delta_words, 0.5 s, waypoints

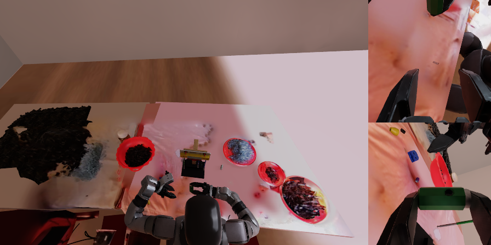R 49 948 335, -97 13 23, -3 -91 42, 48. L -49 949 306, 73 67 -11, 23 -40 -89, 41. Camera 1077, 1 76 65, 100 -1 0

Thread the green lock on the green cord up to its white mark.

R right 22 down 11 near 12 tipnear 20 cw 9 tipleft 16 close 11 L left 40 up 10 away 43 tipaway 6 ccw 11 tipleft 2 open 1
